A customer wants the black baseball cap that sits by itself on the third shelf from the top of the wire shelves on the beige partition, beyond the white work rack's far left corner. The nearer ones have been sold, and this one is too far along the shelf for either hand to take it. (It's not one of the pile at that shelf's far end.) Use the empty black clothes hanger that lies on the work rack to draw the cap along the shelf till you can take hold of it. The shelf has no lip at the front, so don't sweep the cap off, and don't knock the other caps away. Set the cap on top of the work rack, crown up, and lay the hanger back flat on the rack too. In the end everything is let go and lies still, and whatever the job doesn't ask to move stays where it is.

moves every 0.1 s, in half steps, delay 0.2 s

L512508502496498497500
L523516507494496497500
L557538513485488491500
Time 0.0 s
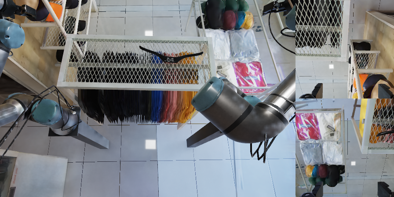C570 R638665411500589546400500500088 L365667406498589546400499499088

L586560521478482486500
L619584527469474480500
L644600534464468477500
L662612537458464474500
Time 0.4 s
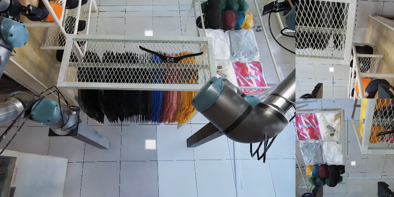C570 R638665411500589546400500500088 L372672408500591541400503493088

L672618539456462473500
L678620539454462473500
L680620541454462473500
L681622541455462471500
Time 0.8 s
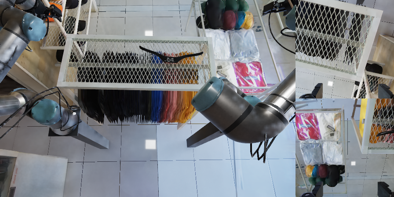C570 R638665411500589546400500500088 L392685413506597525403512478088

L681622541455460471500
L681622541455460471500
L681620541455460471500
L681620541455460471500
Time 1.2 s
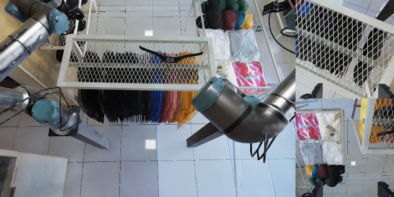C570 R638665411500589546400500500088 L413700418515599508410517460088

L683620542455462471500
L683620544455462471500
L683620544455462471500
L681620543455462471500
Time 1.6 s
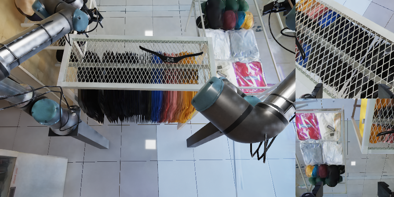C570 R638665411500589546400500500088 L435715423527596492420518442088

L681620543455460471500
L681622543455460471500
L681622543455460471500
L679618543455462471500
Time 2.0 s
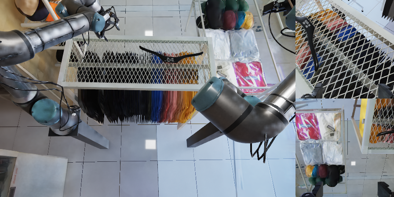C570 R638665411500589546400500500088 L457729428541589481433515427088

L675616542456464473500
L656604536460468476500
L638592533465472479500
L607572525473478483500
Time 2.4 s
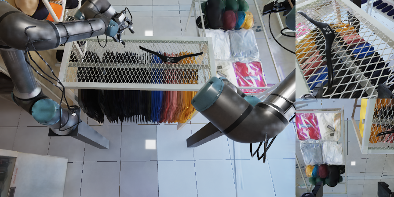C570 R638665411500589546400500500088 L478743433555579473447507415088

L580554520480484486500
L551534512487490491500
L531520508493494495500
L518510503496496497500
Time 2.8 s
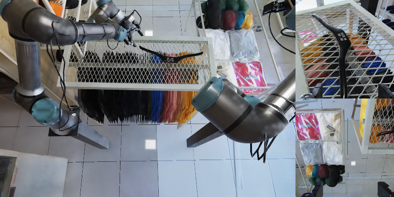C570 R638665411500589546400500500088 L490751436562572470455501411088

L510506502
L506502501
hold
hold
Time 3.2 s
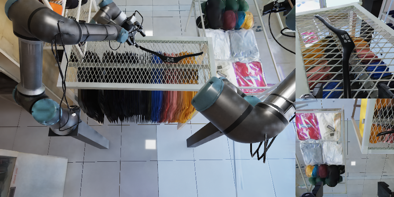C570 R638665411500589546400500500088 L492752437564571470457500410088

hold
hold
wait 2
L500506498500500500462
L503512496500500500462
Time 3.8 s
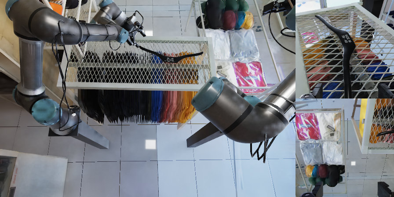C570 R638665411500589546400500500088 L493752437564571470457500410088

L509532494500500500462
L516548491
L518564489498500500471
L521572488500500500485
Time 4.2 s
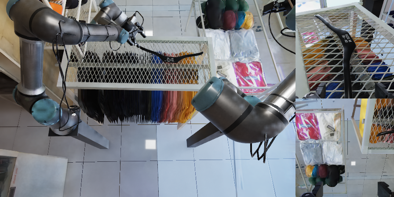C570 R638665411500589546400500500088 L493754436564571470457500410065

L516568491
L512562492
L507550495
L503542496
